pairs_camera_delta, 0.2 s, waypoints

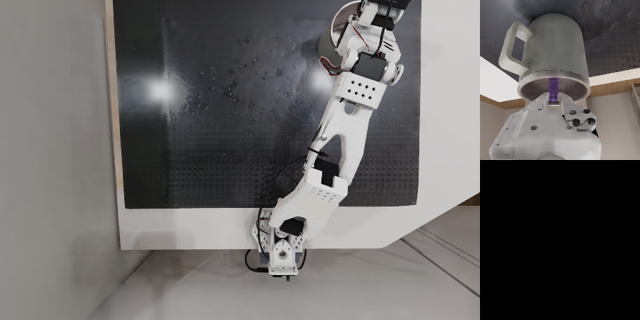R 183 -215 423, 25 -67 70, -95 -32 3, 9. Camera 553, -8 8 -99

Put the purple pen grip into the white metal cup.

position x=+1 y=-1 z=+10 rotation rx=-1.3 ry=-0.4 rz=+0.1 grip=-9
